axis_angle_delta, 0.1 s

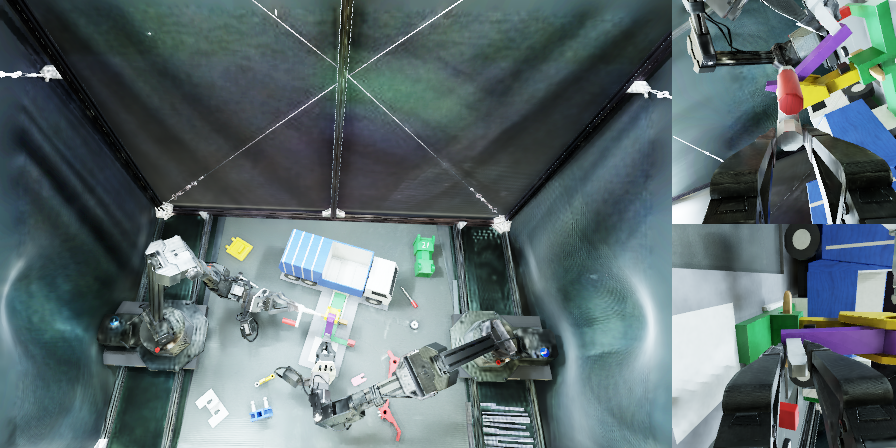R -5 8 61, 95 2 -32, 32 -9 94, 12. L 69 97 135, -27 -96 1, 41 -13 -90, 20. Camera -218 11 1257, 44 -2 -90, 3 -100 3

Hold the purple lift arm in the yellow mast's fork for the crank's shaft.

right position: 0.0 0.0 0.0; rotation: -0.47 0.02 0.88 0.2; gripper: 0.0
left position: 0.0 0.0 0.0; rotation: 0.72 0.08 0.69 0.6; gripper: 0.0
